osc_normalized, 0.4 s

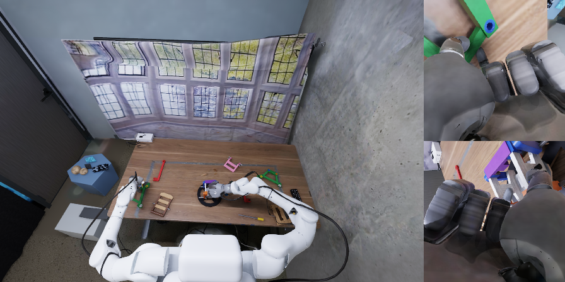R 472 -19 135, 71 6 -70, 10 -99 1, 31, tips -54 -148 232, -51 -188 232, -23 -147 130, -4 -151 127, 16 -156 123. L 504 541 27, -13 40 -91, 96 26 -3, 14, tips -65 154 221, -65 176 221, -30 149 127, -9 149 125, 11 154 120. Camera -87 5 1293, 65 0 -76, 2 -100 1

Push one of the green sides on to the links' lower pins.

[0.000, 0.000, 0.000, 0.000, 0.000, 0.000, 0.35, 0.000, 0.000, 0.000, 0.000, 0.000, 0.000, 0.000, 0.000, 0.000, 0.000, 0.000, 0.000, 0.000, 0.000, 0.000, -0.003, -0.002, 0.100, 0.000, 0.000, 0.000, 1.00, 0.000, 0.000, 0.000, 0.000, 0.000, 0.000, 0.000, 0.000, 0.000, 0.000, 0.000, 0.000, 0.000, 0.000, 0.000]
